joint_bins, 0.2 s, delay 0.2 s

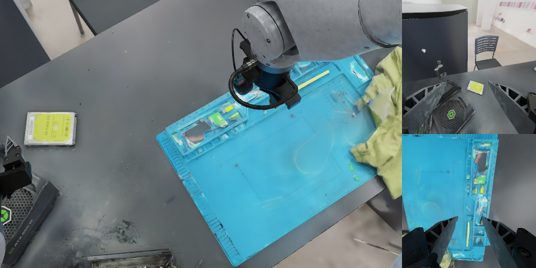R joints 39 -66 -83 -98 63 7 35, 396 -263 102, 0 -1 -100, 100 8 0, 44. L joints 75 -35 -77 -134 -103 49 61, 458 193 274, 80 -13 -58, -15 -99 2, 83. Camera 137 16 958, 27 -15 -95, -49 -87 0

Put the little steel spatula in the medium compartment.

done
